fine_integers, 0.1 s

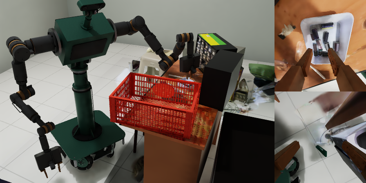R 405 -423 -371, 32 -1 -95, 0 -100 1, 72. L 583 526 75, 3 7 -100, -14 -99 -7, 25. Base. Camera 1586 -665 826, -69 52 -50, 60 80 0
40463,-42330,-37096,30864,-41,5101,7200,58309,52592,7532,-30651,2118,-374,2532,0,0,0

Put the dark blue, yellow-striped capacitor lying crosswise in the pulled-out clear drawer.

40476,-42326,-37091,30861,-54,5106,7200,58450,52588,7278,-30694,1926,-296,3808,-5,0,-5
